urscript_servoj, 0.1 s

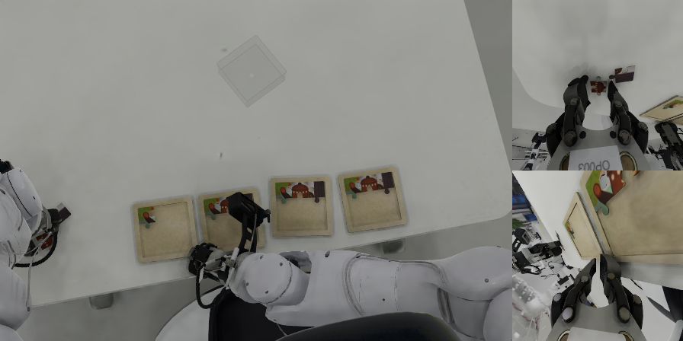R joints -55 -82 -7 -65 57 12 -20, 338 135 16, 42 56 -71, -42 -57 -71, 6. L joints 18 -64 62 -44 -68 9 -34, 423 395 13, -1 3 -100, 35 -94 -3, 33. Camera 131 59 1392, 24 -4 -97, -18 -98 0
servoj([-0.9583, -1.4281, -0.1277, -1.1323, 0.9930, 0.2026, -0.3489]) # right
rq_move(241) # right
servoj([0.3100, -1.1106, 1.0781, -0.7703, -1.1855, 0.1621, -0.5848]) # left
rq_move(181) # left

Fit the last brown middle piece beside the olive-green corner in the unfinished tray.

rq_move(239) # right
servoj([0.3190, -1.1153, 1.0755, -0.7583, -1.1879, 0.1598, -0.5875]) # left
rq_move(183) # left
